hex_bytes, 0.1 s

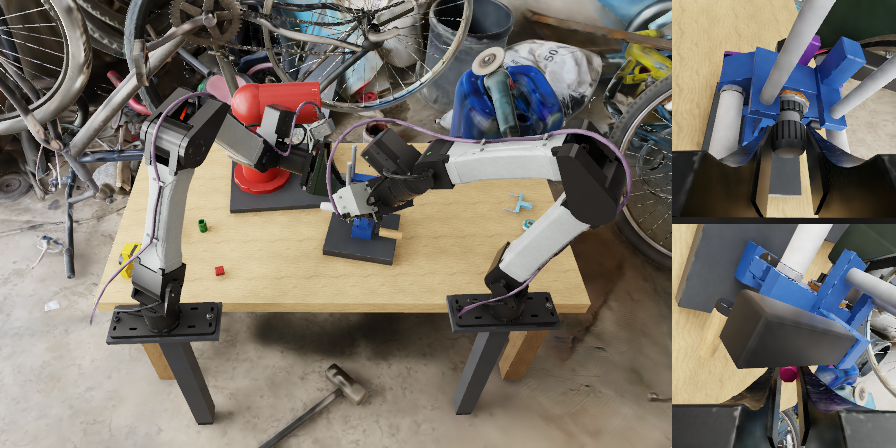R 106 836 801, -35 82 46, -34 -57 75, 12. L 19 857 846, 95 15 -27, -19 -40 -90, 28. Camera 1402, 0 75 66, 100 0 0

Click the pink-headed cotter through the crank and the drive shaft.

7EF8207F77A081B815FFF800800800800800800FFF
